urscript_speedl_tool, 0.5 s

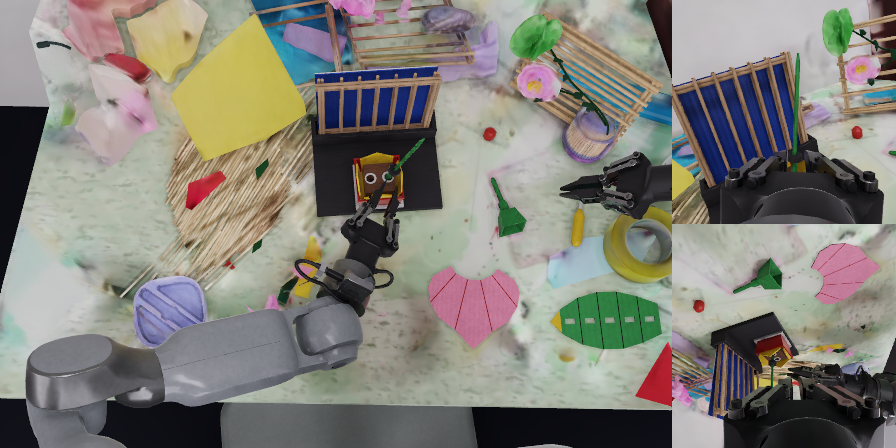R 335 1079 369, -76 63 13, -26 -11 -96, 10. L 87 1204 417, 34 29 90, 89 22 -41, 21. Camera 1326, 0 96 28, 100 0 0

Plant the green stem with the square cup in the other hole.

speedl(in_tool([0.032, 0.000, 0.030, 0.18, -0.05, 0.02]), a=5) # right
rq_move(108) # right
speedl(in_tool([-0.016, -0.045, -0.037, -0.02, 0.00, -0.02]), a=5) # left
rq_move(192) # left
